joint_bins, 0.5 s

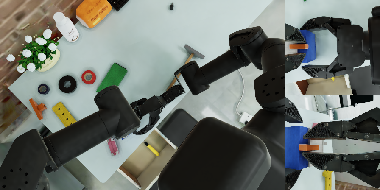R joints -29 -47 90 -92 -30 -24 9, 268 40 40, 19 94 -30, 98 -20 0, 89. L joints -93 15 -113 -119 83 72 6, 261 29 85, -1 0 -100, -97 24 1, 25. Camera 199 22 998, 11 -12 -99, -73 -69 0

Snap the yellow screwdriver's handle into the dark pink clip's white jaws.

128 128 128 129 128 127 128 236 128 128 128 128 128 128 128 61
